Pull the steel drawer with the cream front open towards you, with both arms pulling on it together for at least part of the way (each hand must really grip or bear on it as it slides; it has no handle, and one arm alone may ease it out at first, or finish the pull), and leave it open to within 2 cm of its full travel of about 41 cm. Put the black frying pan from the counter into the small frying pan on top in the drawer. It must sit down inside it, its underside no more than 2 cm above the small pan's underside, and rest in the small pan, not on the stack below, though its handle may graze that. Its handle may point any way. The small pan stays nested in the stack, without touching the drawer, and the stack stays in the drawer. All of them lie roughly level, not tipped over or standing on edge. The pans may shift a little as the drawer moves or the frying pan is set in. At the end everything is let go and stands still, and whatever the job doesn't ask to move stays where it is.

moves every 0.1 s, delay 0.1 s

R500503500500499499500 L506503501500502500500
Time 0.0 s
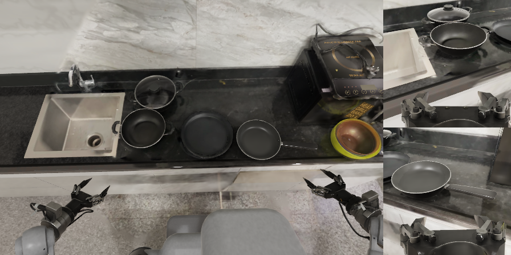C563 R623729314467557575591500541088e622701172 L401731305529558576594500465088e410693163

R501506500500498498500 L511505501500505501500
R501506499e505479498 L511505501499505501500e494480501
R500506499499498499500e506473498 L511506501499504501493e493476502
R501508499498497498500 L513508500498505501493
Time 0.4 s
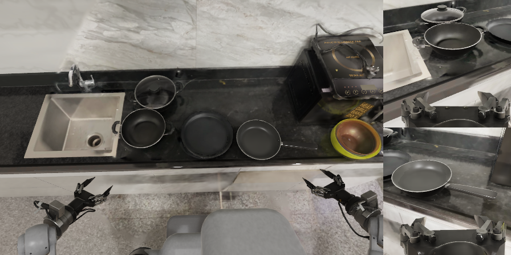C563 R623731314466558574590498543088e623698172 L405732305532558574591501460087e408690164

R502507500499498498500 L515508501499506501495
R502507500500498499500 L515508501499506501500
R501507499500498499500e504483501 L514507500499506501500e493486505
R501507499499498498493e506480501 L515507501499506501494e492484506
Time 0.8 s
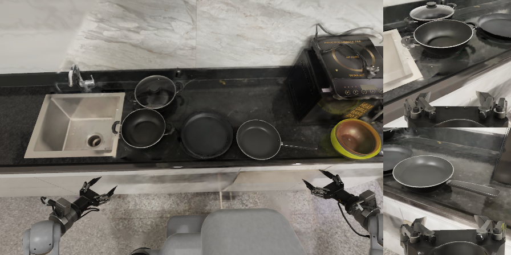C563 R623733314465558573589496546088e625693172 L410735306537559571588502452082e406686165

R501508499498497498493 L514508501499506501494
R501507500499497498494 L515507501499506501495
R502508500500498498500 L515508500499506501500
R501508499500498498500 L516508501499506501500
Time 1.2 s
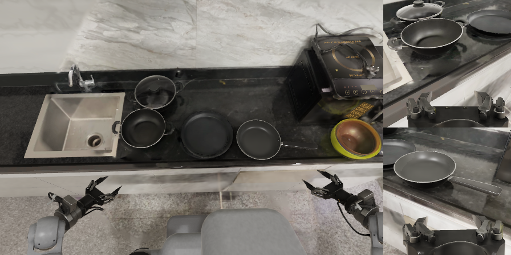C563 R624736314464560571587494549081e627689173 L415737307542561568584503446076e403683168

R500508499499497498500e505491503 L516508501499506501500
R500506500e505491504 L513506501499505500500
R501507500499498499495 L512506500499505500494
R502508500500497498495 L513507500499506501494
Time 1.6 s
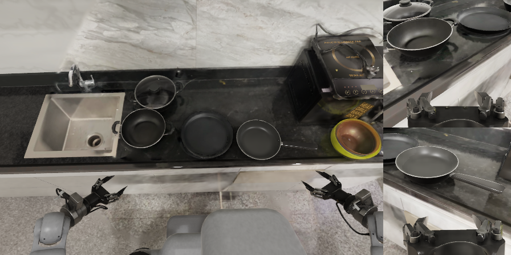C563 R624738314463561570585492552080e628687174 L420739307546562564580504440074e400683171

R501510499499497498500 L514508501499506501500
R501510499499497498500 L515508501499506501500
R501509499499497498500 L515508500499506501500
R501510499499497498500 L515507500499506501500
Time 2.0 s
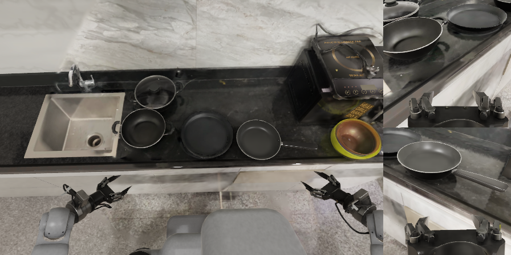C563 R624742314462563568583490556076e629686175 L426742308550563560575504433071e397682174

R501508499499497498500 L513506500500505501500
R501508499499497498495 L513507500500505501494
R501508500500497498495 L514508500499505501494
R501509499499497498500 L515507501499506501500
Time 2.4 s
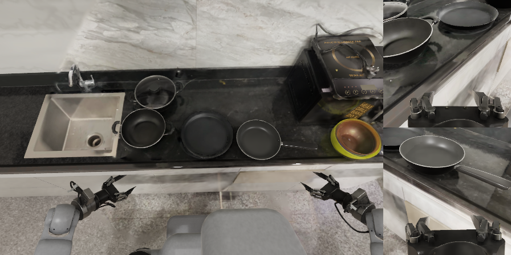C563 R625744314461564566580488559073e631686177 L430744309553564556570505428066e394681177

R501509499499497498500 L515507501499506501500
R501509500499497498500 L515507500499506501500
R501510499499497498500 L515508500499506501500
R501509499499497498500 L515508501499505501500
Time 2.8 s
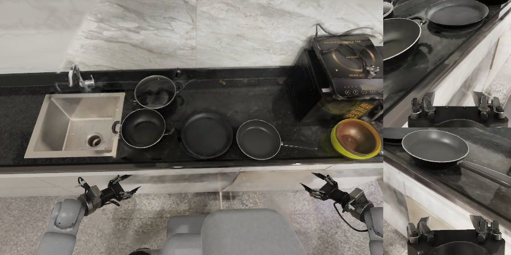C563 R625748314460566564577486562072e632685178 L436747309556565551564506423065e391681181

R500506499 L510505500500503500500
R500506499500498499494 L510505499500503500495
R501507499500497498494 L512506499499504501495
R501509499499497498500 L516507500499505501500
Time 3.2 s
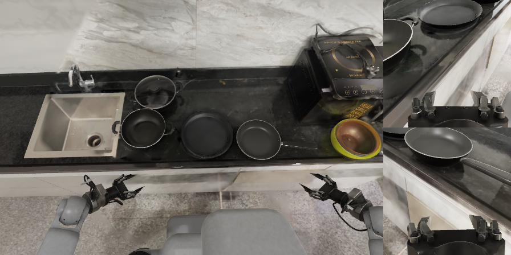C563 R625750313460567562574484565067e633685179 L440749310558566548560506420061e389681185

R501508500499498498500 L515507500499505501500
R501509499499498498500 L515507499499505500500
R501508499499497498500 L515507500500505500500
R501509500499497498500 L515508500500505501500
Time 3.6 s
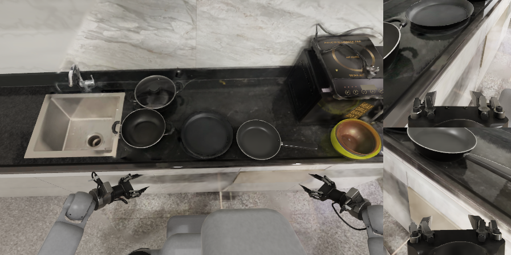C563 R626753313459569560572483568066e634684181 L446751310561566544554506416061e386680190

R501507500 L513506499499504501500
R501507499500498499500 L513506499499504501500
R501508500500497498500 L514506500500504501500
R501509500499497498500 L515507499500504500500
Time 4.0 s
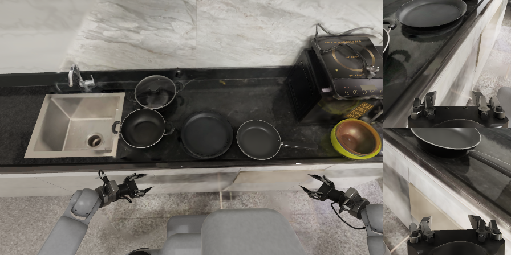C563 R626756313459570559569482570066e636684182 L451753311562567541550507414061e383680195

R501509500499497498500 L515507499499504500500
R501509500500497498500 L515507499499504501500
R501509500500497498500 L515507499500504501500
R501509500499497498500 L516507498500504500500
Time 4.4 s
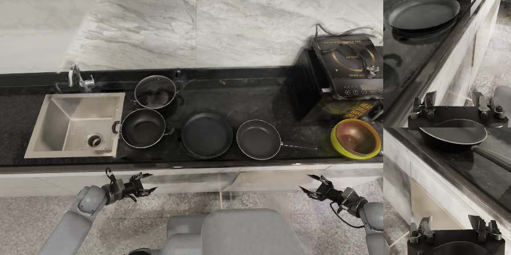C563 R626759313458571557565480573066e637684184 L456755311563568538545507411061e381679200

R501507500 L513506498499504500500
R501507500500498498492 L513506499499503500493
R501508500500497497492 L513506499499503501493
R500509500500497498494 L515507498499503500495
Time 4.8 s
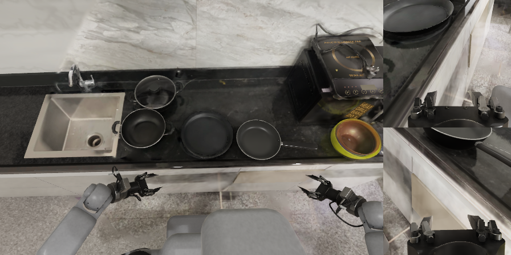C563 R627761313459572555562478575060e638683186 L461757311565568535541507409055e379679205

R501509501500497498500 L516506499500503500500
R502509500499498498500 L515507498500503500500
R501508501500497498500 L516506497500504500500
R501509500500497498500 L515506498499504501500
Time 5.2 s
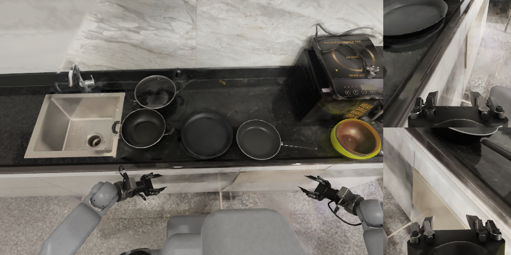C563 R627764314458573554558476578059e639683188 L467760311566568532538507408054e378679211

R501508500 L513505498499503501500
R501507501500498498500 L513505498500502500500
R501508502500497498500 L514506498500502500500
R500508502500497498500 L516506497499503500500
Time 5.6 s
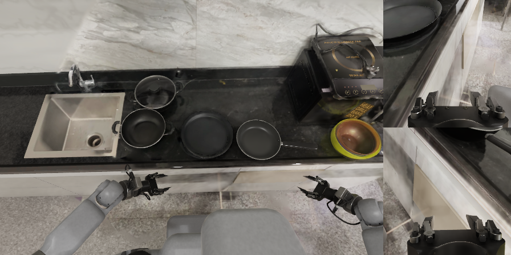C563 R627767314458574553555475579059e640683190 L472761312566569531535508407054e377678217

R501508501500497498500 L516506498499503500500
R501508501500497498500 L515506498499503500500
R501509502500498498500 L515506497
R501509502500498498500 L515506498500502500500
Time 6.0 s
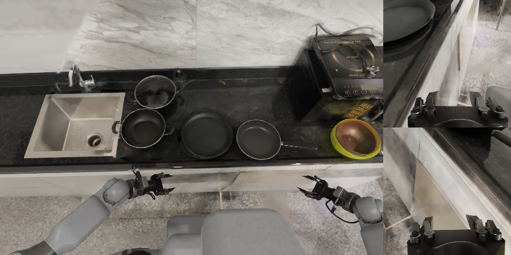C563 R628770315459575551552473581059e642683192 L478763312567569528532508405054e376678224

R500507501500497498500 L514505497
R501506502500497498495 L514505497500503499500
R501507503500498498495 L514506497
R501508503501498498500 L514507498
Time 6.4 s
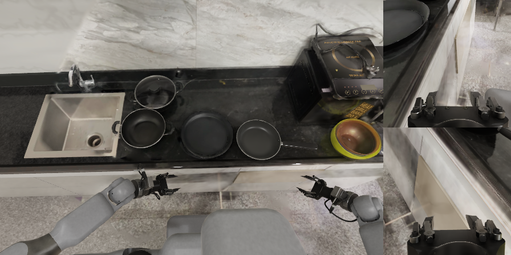C563 R628773316459576550548472583055e643682195 L483765311568568527529508405054e375678230

R500509502501497498500 L514506498499502500500
R501509502500497498500 L515506496
R501508503500497498500 L514506498
R501507504501497498500 L514507497499502500500
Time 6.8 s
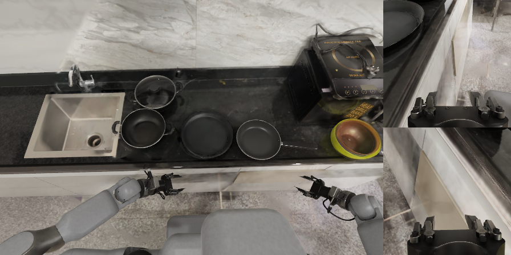C563 R628776316459577549544470585054e644682197 L488767312569568526528508404054e376678237

R501506503 L513505497
R501506503500498498500 L512505498
R501507503500497498500 L513506499500501500500
R500508504501497498500 L515506497
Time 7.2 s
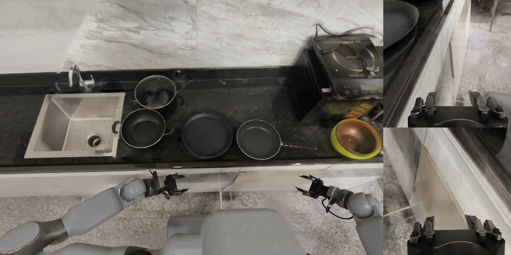C563 R628779317459578548540468586054e645682200 L494769312569568524525509404054e376679244

R501509503501498498500 L515506497
R500508503501497498500 L515506497500502500500e504497522
R501507504501497498500 L515506496e505496523
R501508504501497498500 L514505498
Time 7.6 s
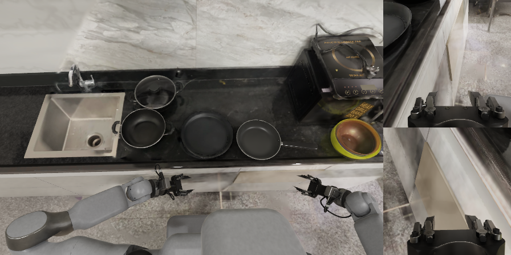C563 R629782319460578548536466587054e647682203 L500771311570568523524509403054e378679251

R501507503 L511504498500501500500
R501506503500498498500 L512504498
R501507504501497498500 L514505498499502500500
R500507505501497498500 L515506498
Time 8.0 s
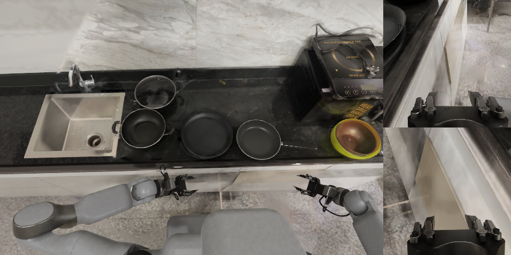C563 R629785320460579547532464588054e648682206 L505772310570568522522508403054e380679258

R501509503500498498500 L513505500
R500508504501497498500 L513505499500501500500
R500508504501497498500 L514505499e509498522
R501507504501498498500 L514506500500501500500e510497523
